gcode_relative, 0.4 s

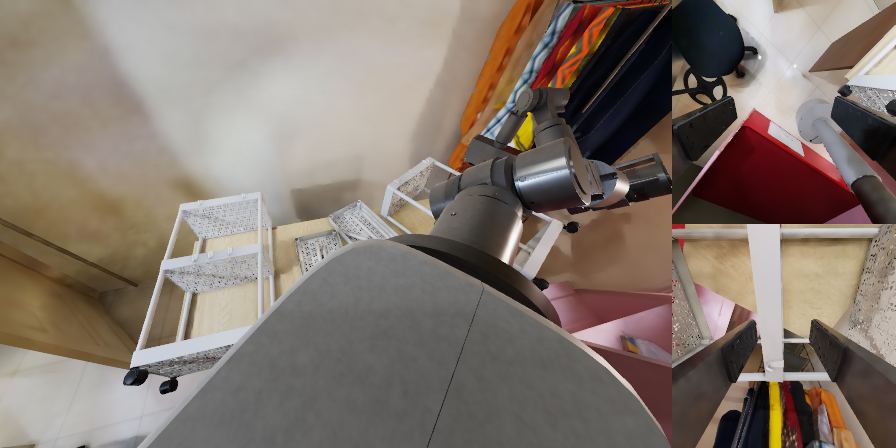R 12 -915 264, 0 -1 -100, 98 -19 0, 51. L 489 419 280, 5 -1 -100, 1 -100 1, 94. Base. Head -53 52. Camera 36 -49 843, 39 -51 -77, -80 -60 0

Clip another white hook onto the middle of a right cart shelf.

T1 G91 G1 X0.0 Y0.0 Z0.0 A0.0 B0.0 C0.0 S50.1
M100 (base) 9.3 17.2 -0.3
